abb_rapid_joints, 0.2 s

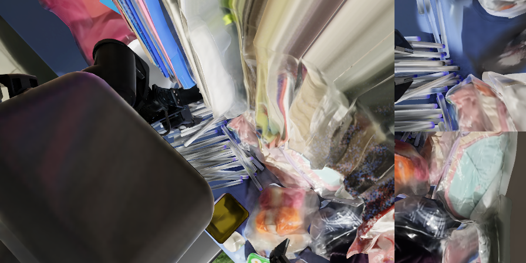R joints 85 -60 -16 -133 -41 -9 -20, 223 -307 160, 80 21 -57, 25 -97 0, 106. L joints 16 20 -23 -130 39 78 29, 272 89 61, 41 -20 -89, -43 -90 0, 31. Camera 138 -60 929, 12 12 -98, 71 -71 0
T_ROB_R: MoveAbsJ [84.6,-59.8,-15.7,-133.4,-40.7,-9.3,-20.2], vmax, fine, tool0;
T_ROB_R: g_MoveTo 105.9;
T_ROB_L: MoveAbsJ [15.6,20.4,-23.2,-130.3,38.9,77.6,29.2], vmax, fine, tool0;
T_ROB_L: g_MoveTo 30.8;

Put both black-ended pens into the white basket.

T_ROB_R: g_MoveTo 106.5;
T_ROB_L: MoveAbsJ [13.7,21.8,-24.7,-128.6,43.2,75.8,32.7], vmax, fine, tool0;
T_ROB_L: g_MoveTo 29.9;
